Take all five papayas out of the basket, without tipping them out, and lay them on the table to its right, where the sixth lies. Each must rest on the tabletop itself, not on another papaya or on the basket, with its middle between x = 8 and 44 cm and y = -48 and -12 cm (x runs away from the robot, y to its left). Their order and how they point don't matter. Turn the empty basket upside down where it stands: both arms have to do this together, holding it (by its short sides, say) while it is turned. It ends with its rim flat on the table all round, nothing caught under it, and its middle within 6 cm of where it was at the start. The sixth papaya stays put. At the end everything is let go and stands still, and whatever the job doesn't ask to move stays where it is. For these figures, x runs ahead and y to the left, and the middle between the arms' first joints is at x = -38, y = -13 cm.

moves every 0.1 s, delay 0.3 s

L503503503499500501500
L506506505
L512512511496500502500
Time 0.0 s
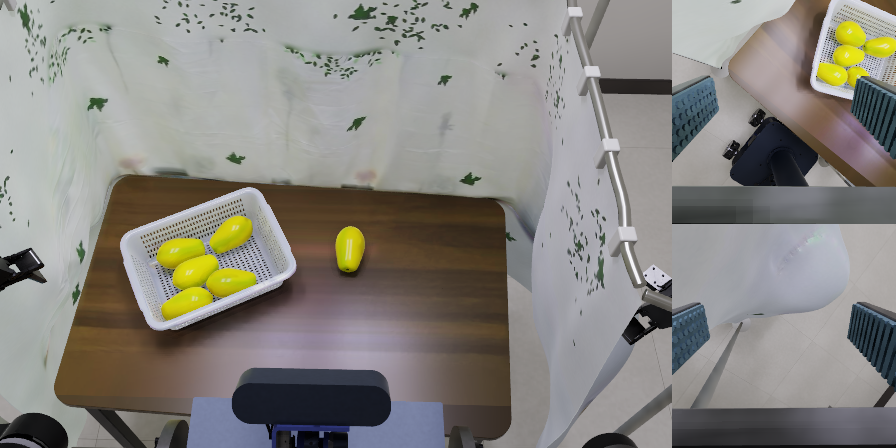C558 R620753369504595530579479557086 L372752376504595531576478561084

L517518516494499503500
L525527523494499505500
L530532529494499505500
L534537533495499505500
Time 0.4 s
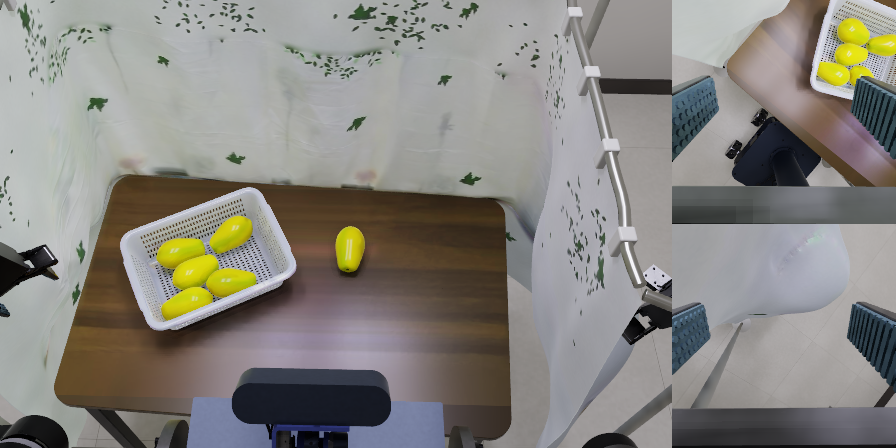C558 R620753369503595530579479557086 L377756380501596527577482561084

L536538535496498505500
L538540534496497504500
L537540534497496503500
L537540534498493501500
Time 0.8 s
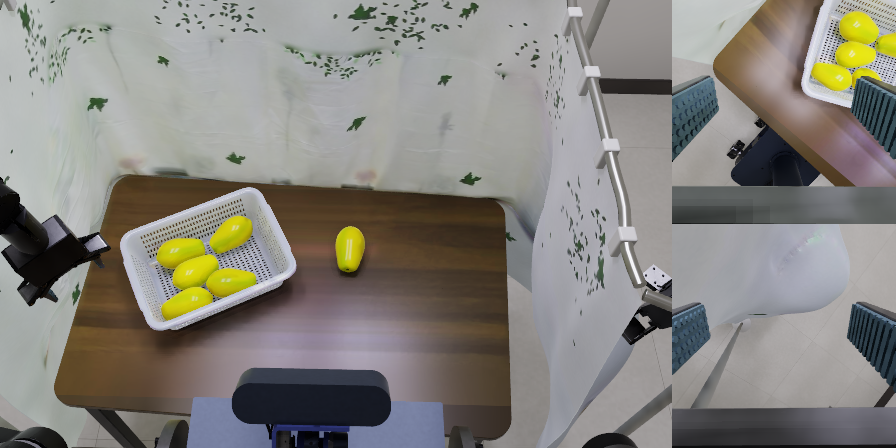C558 R620753369503595530579479557086 L388768391494597521576491564084

L538539534498491499500
L537538535496485493500
L536538533493479488500
L532535529490476485500
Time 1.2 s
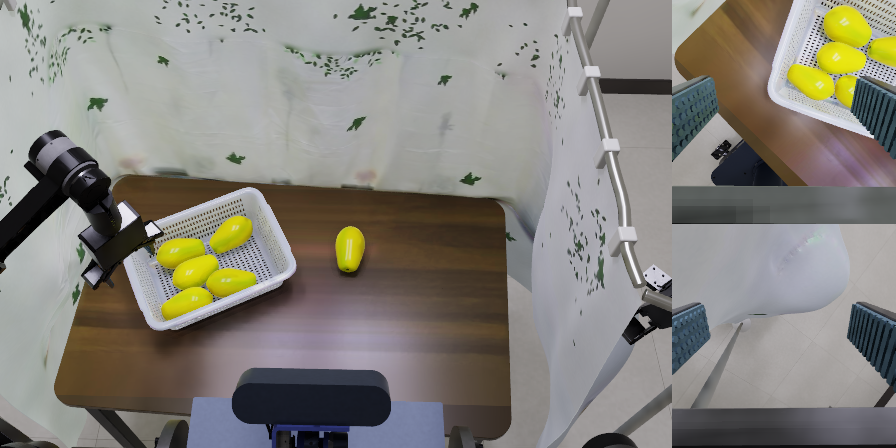C558 R620753369503595530579479557086 L406786408488598517569496572084

L529532527488473483500
L527532526487471483500
L525534525487471483500
L521540522488474485500
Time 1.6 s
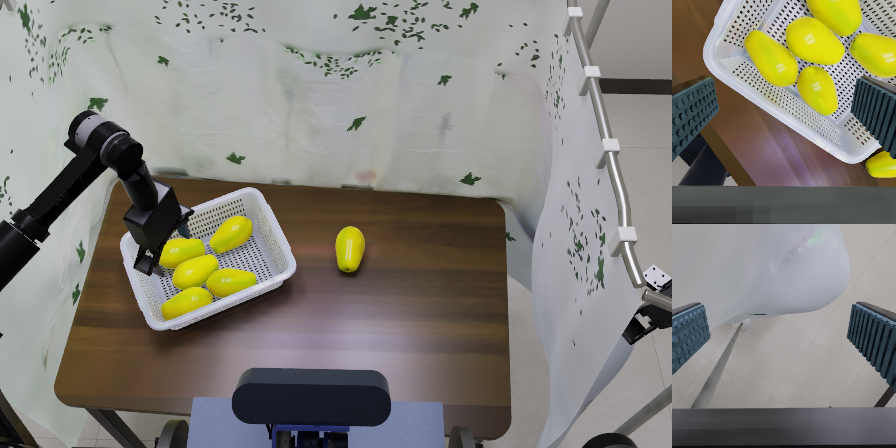C558 R620753369503595530579479557086 L421801422503600504540495591084

L517546519489476487500
L511545511492485492500
L504542506496493496500
L501531500498497498500
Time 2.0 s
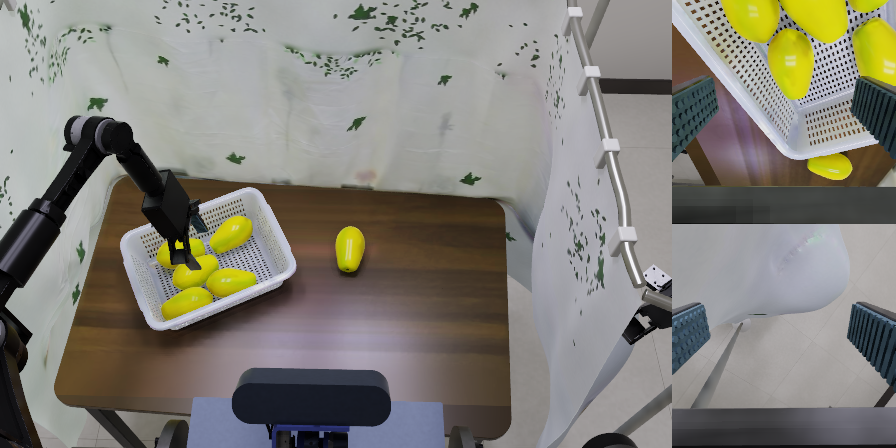C558 R620753369503595530579479557086 L431817433527596492500508600084

L500519498
L499510498
L499503499
hold
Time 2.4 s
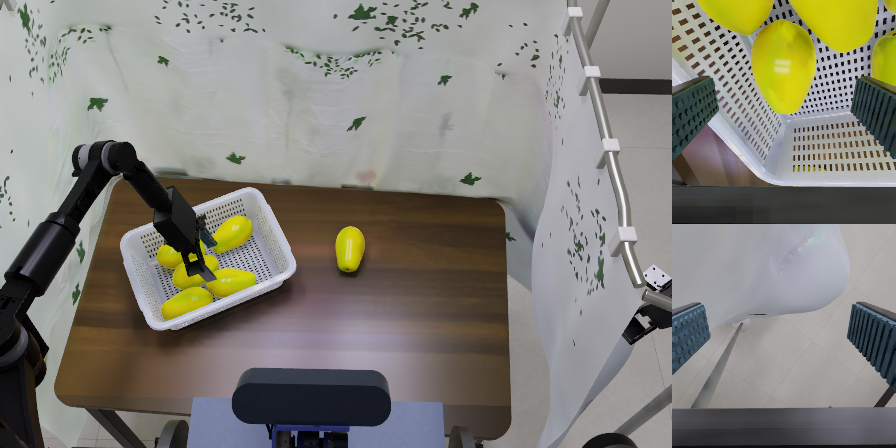C558 R620753369503595530579479557086 L434833434534594489490515598084

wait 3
L500505499
L502510498500499501500
L505520497
L507529496500498500500
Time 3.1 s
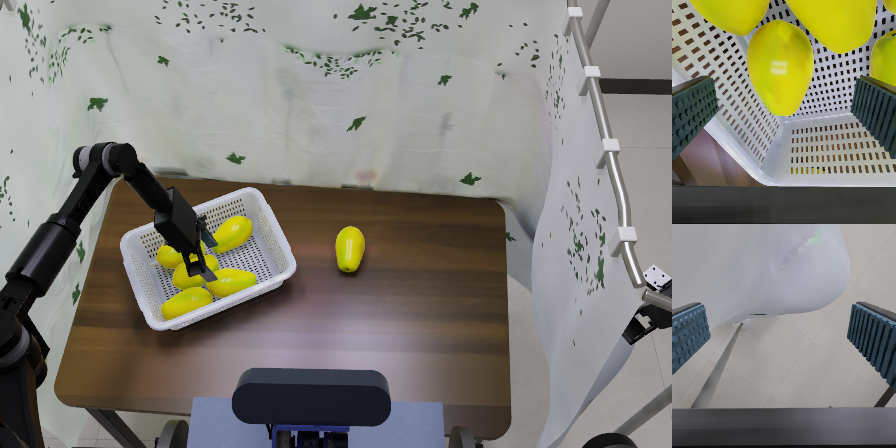C558 R620753369503595530579479557086 L434833435534594490490514598084

L509529496
L509526497
L507521498
L505516501
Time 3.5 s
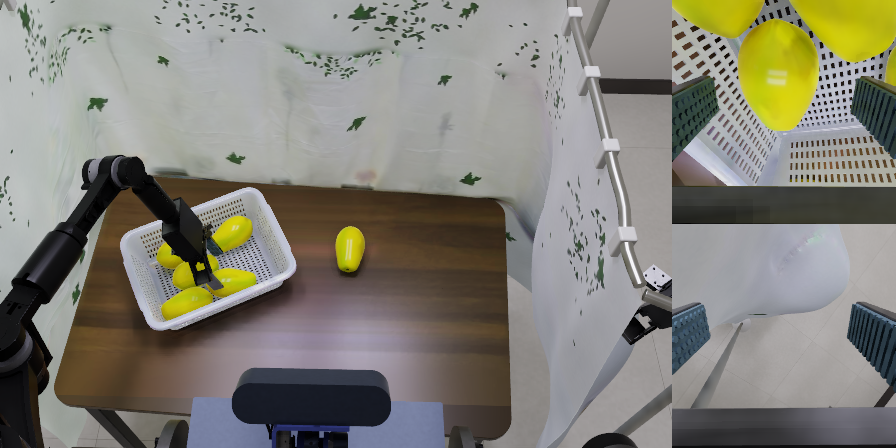C558 R620753369503595530579479557086 L436842433534594491488514598084

L504513502
L504511501
L502506500500500500495
L501502500500500500495
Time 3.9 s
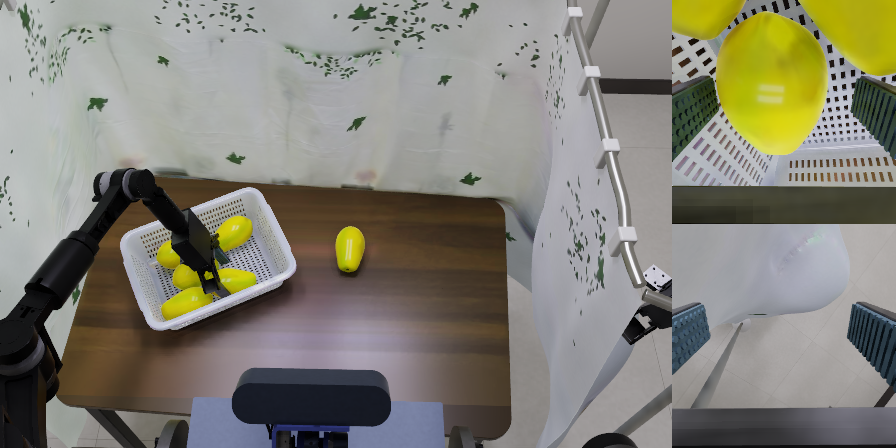C558 R620753369503595530579479557086 L439850433534594491488514598084

L500500500500500500495
L500500500500500500490
L499500500500499500490
L499500500500499500490
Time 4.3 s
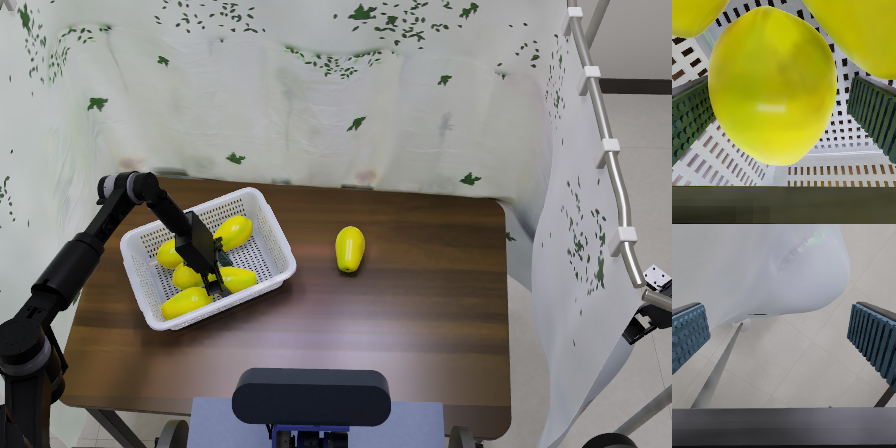C558 R620753369503595530579479557086 L440853434534594491488514598080

L500500500500500500490
L500500500500500500490
L500500500500500500495
L500500500500500500495
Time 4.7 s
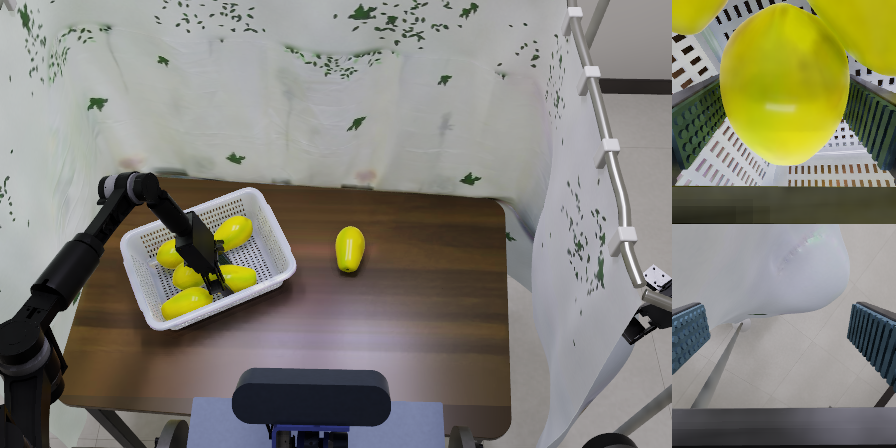C558 R620753369503595530579479557086 L440853434534594491488514598068

L500500500500500500495
L500501500500500500505
L500500500
hold
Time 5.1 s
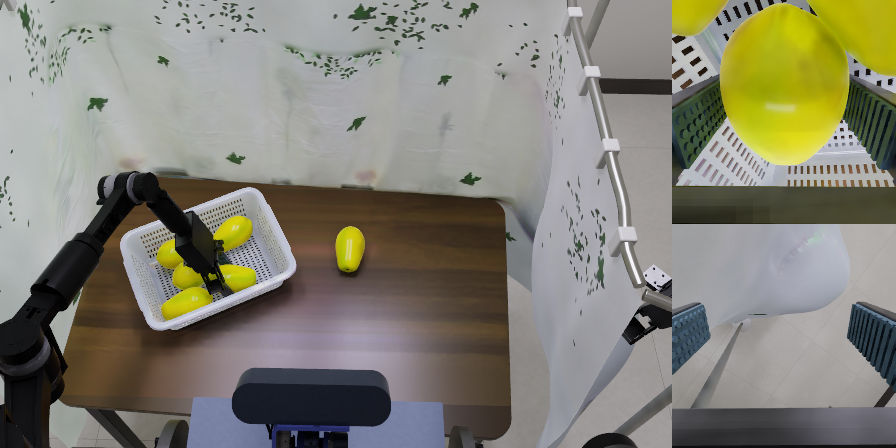C558 R620753369503595530579479557086 L440853434534594491488514598068

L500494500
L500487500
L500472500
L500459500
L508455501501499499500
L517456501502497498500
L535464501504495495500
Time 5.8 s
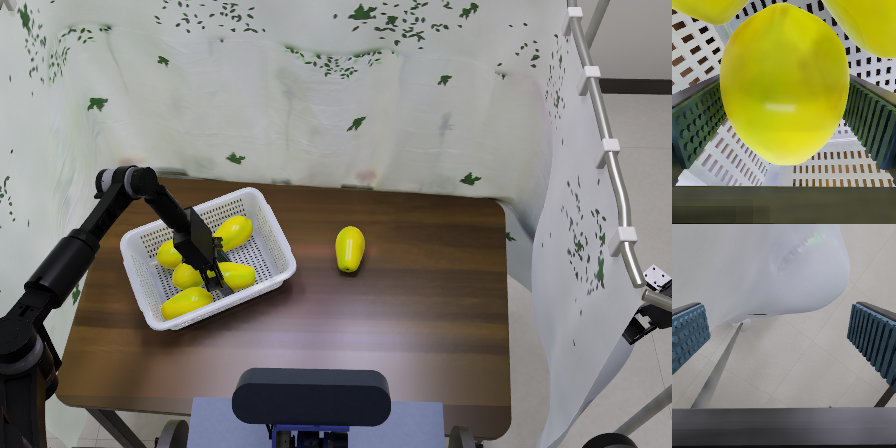C558 R620753369503595530579479557086 L440845432533594490488515598068

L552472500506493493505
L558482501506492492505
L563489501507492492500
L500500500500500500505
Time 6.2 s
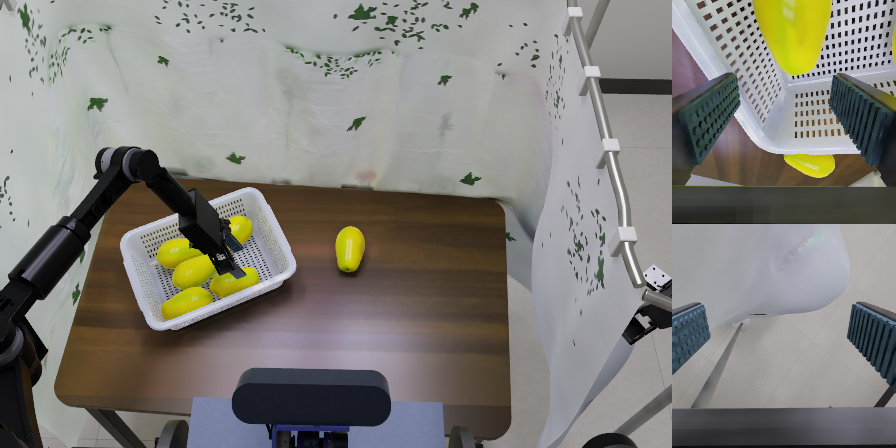C558 R620753369503595530579479557086 L451828433539592497482511598062

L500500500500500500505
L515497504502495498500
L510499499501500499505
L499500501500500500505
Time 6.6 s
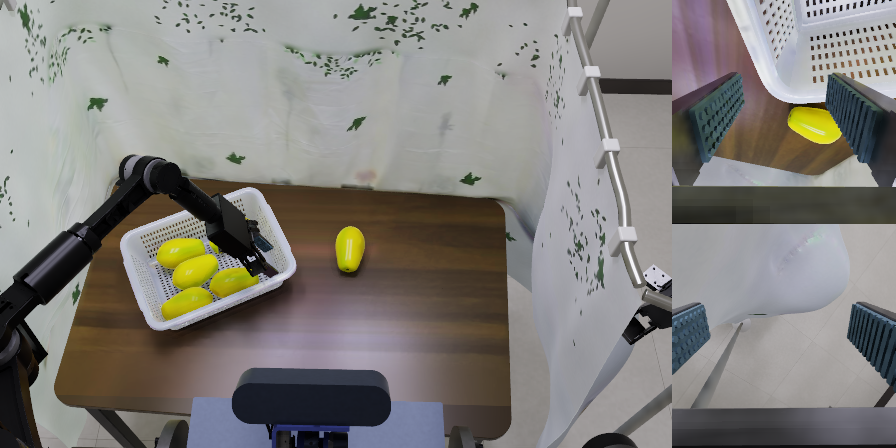C558 R620753369503595530579479557086 L465825433544589504476508597055

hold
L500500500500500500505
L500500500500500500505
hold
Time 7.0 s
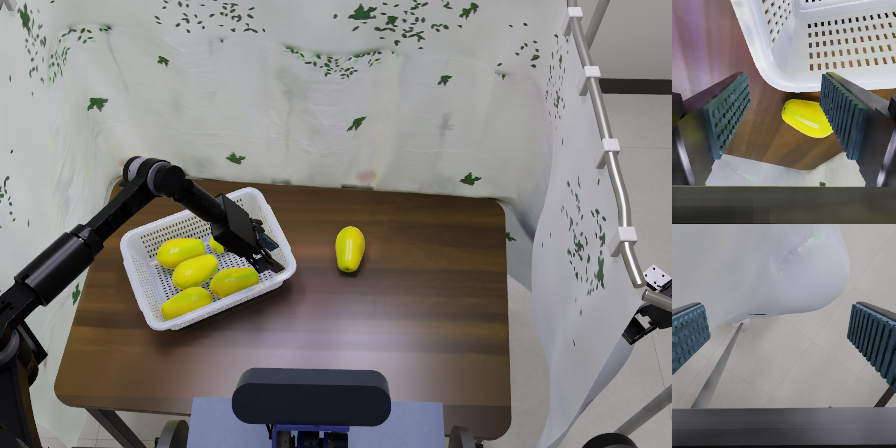C558 R620753369503595530579479557086 L468824433546589506473507596048

L500500500500500500505
L500500500500500500505
hold
L500500500500500500505
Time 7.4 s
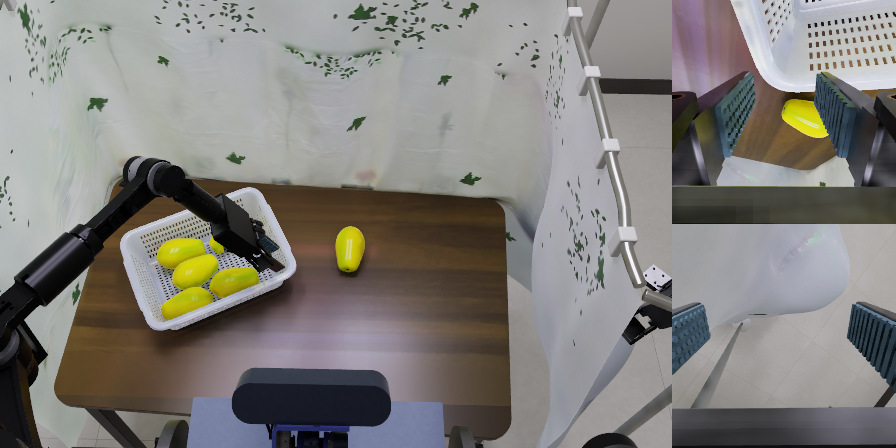C558 R620753369503595530579479557086 L468824433546589506473507596042

L500500500500500500505
hold
L500500500500500500505
L500500500500500500505
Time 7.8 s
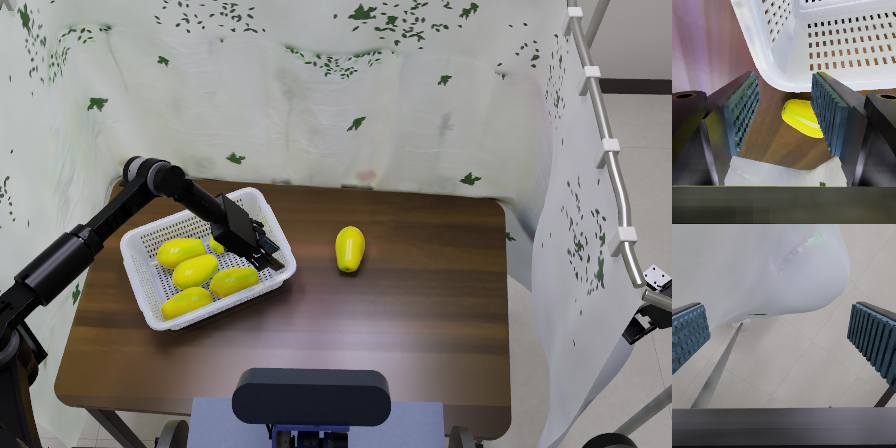C558 R620753369503595530579479557086 L468824433546589506473507596035

hold
L500500500500500500505
hold
L500500500500500500505
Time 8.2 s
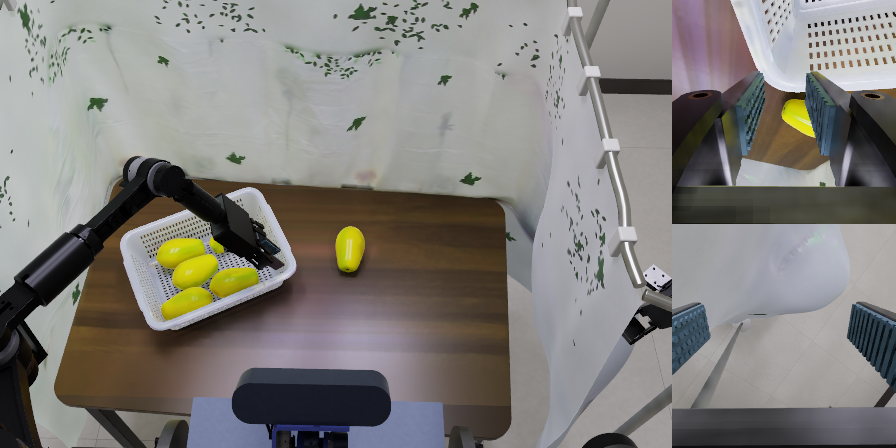C558 R620753369503595530579479557086 L468824433546589506473507596028

L500500500500500500505
hold
L500500500500500500505
L500500500500500500505
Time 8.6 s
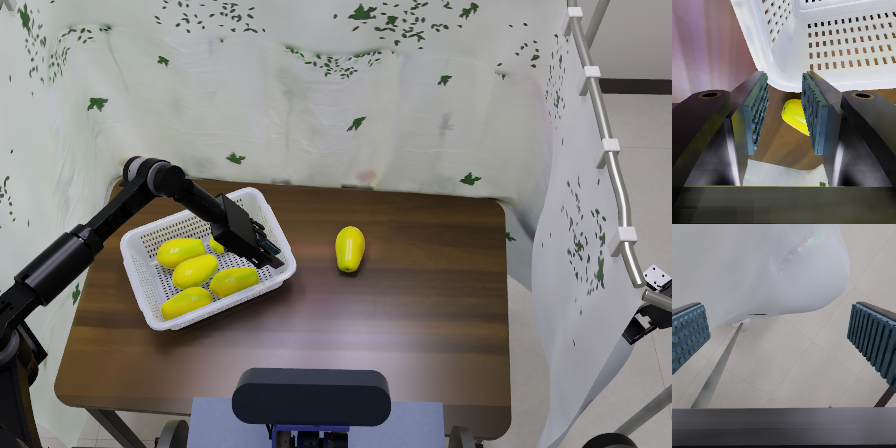C558 R620753369503595530579479557086 L468824433546589506473507596024

hold
L500500500500500500505
L500500500500500500505
hold
